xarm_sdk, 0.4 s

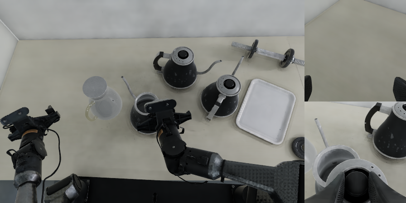R 253 3 232, 77 19 -61, 25 -97 1, 29. L 238 441 180, 71 42 -57, 51 -86 0, 98. Camera 4 -2 869, 40 4 -92, 3 -100 -3
right.set_servo_cartesian([253.0, 2.7, 231.8, 178.9, -52.7, 15.2])
right.set_gripper_position(244)
left.set_servo_cartesian([238.4, 441.4, 179.6, 179.7, -54.9, 30.9])
left.set_gripper_position(838)

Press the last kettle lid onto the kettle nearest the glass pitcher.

right.set_servo_cartesian([242.3, 25.9, 232.9, 181.0, -52.2, 13.5])
right.set_gripper_position(117)
left.set_servo_cartesian([238.5, 441.4, 179.9, 179.7, -55.0, 30.9])
left.set_gripper_position(843)
